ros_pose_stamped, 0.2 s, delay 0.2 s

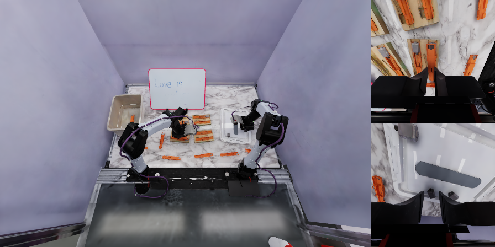R 313 -377 40, -6 28 -96, 99 14 -2, 44. L 246 79 56, -5 -37 -93, -99 11 1, 18. Camera -169 40 957, 49 0 -87, -1 -100 0
right_pose: {position: {x: 0.3128, y: -0.3772, z: 0.0401}, orientation: {x: -0.648, y: -0.748, z: -0.089, w: 0.115}}
right_gripper: {position: 0.0436}
left_pose: {position: {x: 0.2457, y: 0.0792, z: 0.0559}, orientation: {x: 0.655, y: -0.731, z: 0.124, w: 0.145}}
left_gripper: {position: 0.0181}

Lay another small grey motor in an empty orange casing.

right_pose: {position: {x: 0.3135, y: -0.3776, z: 0.0401}, orientation: {x: -0.648, y: -0.748, z: -0.089, w: 0.114}}
right_gripper: {position: 0.0125}
left_pose: {position: {x: 0.2439, y: 0.0780, z: 0.0508}, orientation: {x: 0.650, y: -0.732, z: 0.132, w: 0.156}}
left_gripper: {position: 0.0000}
